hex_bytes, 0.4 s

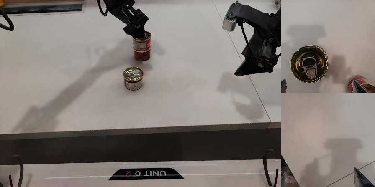R 219 365 430, -37 91 17, 44 1 90, 75. L -25 370 577, 38 91 16, 42 -1 -91, 75. Camera 479, -2 73 68, 100 3 0

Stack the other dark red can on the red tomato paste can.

80080080080080080022B4F6B2183E800808806218
